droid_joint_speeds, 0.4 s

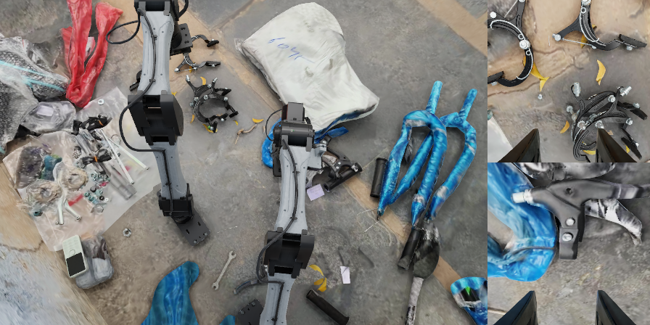R joints 48 140 139 -89 -1 84, 310 140 110, -2 1 -100, -59 -81 0, 40. L joints 54 121 128 -89 -3 -15, 244 564 202, 5 15 -99, 94 -35 0, 39. Camera 67 -7 1068, 16 22 -96, 81 -59 0

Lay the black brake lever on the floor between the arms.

[-0.01, 0.00, 0.00, 0.00, -0.01, 0.00, 0.59, 0.00, 0.00, 0.00, 0.00, 0.00, 0.00, 0.59]
